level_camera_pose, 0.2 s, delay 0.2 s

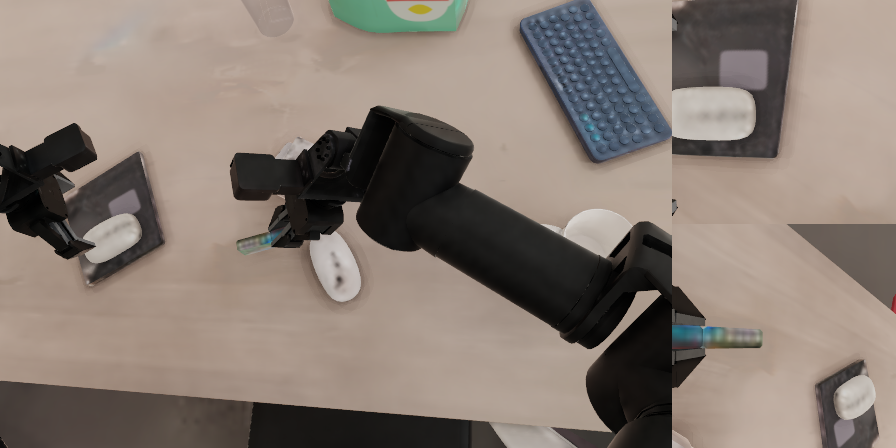R -212 630 177, -66 72 -22, -24 7 97, 17. L -532 610 210, -1 100 0, 47 0 -88, 107. Camera 717, -20 94 28, 98 20 0
R447657294434572478476507597017 L367653302499600500547500412107

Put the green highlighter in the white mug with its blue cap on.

R448654295434573479475505597000
